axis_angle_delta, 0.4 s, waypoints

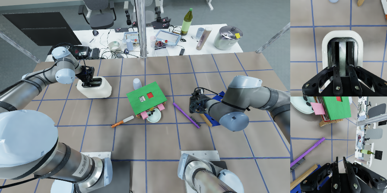R 449 -326 210, 67 3 -74, 74 3 67, 21. L 616 420 143, 0 0 -100, -100 -2 0, 29. Camera 181 -34 810, 42 3 -91, -2 -100 -5

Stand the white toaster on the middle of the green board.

right position: 0.0 0.0 0.0; gripper: 2.1
left position: 0.0 0.0 0.0; rotation: 0.08 -0.18 -0.98 0.2; gripper: 0.0
